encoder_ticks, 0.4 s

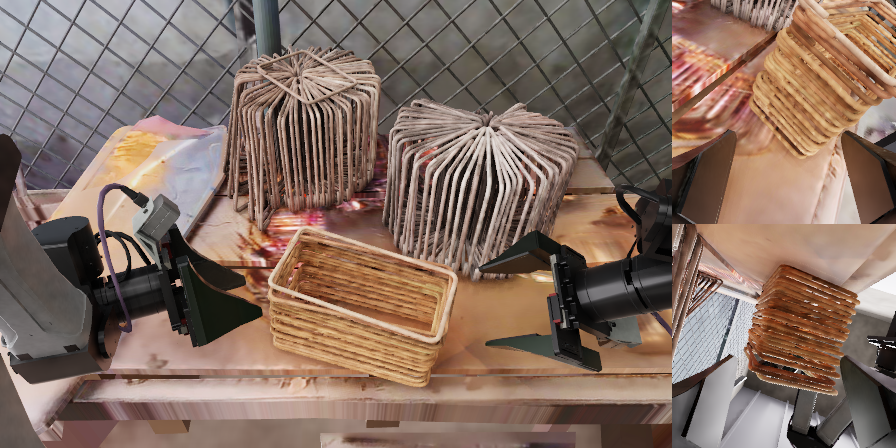R joints -19 92 48 -42 -46 69, 279 -170 92, 27 66 -70, -95 4 -32, 86. L joints 14 109 25 65 78 -3, 312 134 70, 42 -91 -7, -84 -41 37, 86. Camera -84 0 559, 73 3 -68, 2 -100 -2
1837,3099,2595,1569,1530,2828,86,2205,3287,2332,2791,2940,2012,86

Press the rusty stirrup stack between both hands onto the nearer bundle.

1850,3146,2632,1564,1524,2813,87,2145,3285,2272,2936,2866,1965,87
